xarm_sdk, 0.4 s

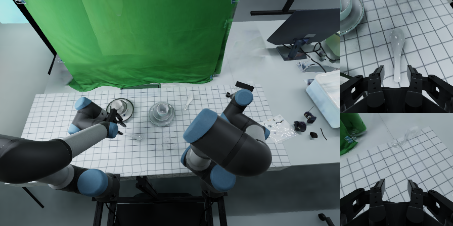R 456 -470 170, 50 -25 -83, -45 -89 0, 42. L 319 226 73, -15 -52 -84, -96 27 0, 42. Camera -118 -45 1088, 47 -2 -88, -3 -100 1
right.set_servo_cartesian([456.3, -470.2, 169.5, -179.9, -33.8, -26.5])
right.set_gripper_position(418)
left.set_servo_cartesian([319.0, 225.6, 73.0, 179.7, -32.8, -105.5])
left.set_gripper_position(424)

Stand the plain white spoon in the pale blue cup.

right.set_servo_cartesian([456.3, -470.2, 169.4, -179.9, -33.8, -26.5])
right.set_gripper_position(416)
left.set_servo_cartesian([314.4, 224.7, 65.4, 179.8, -34.0, -106.2])
left.set_gripper_position(423)
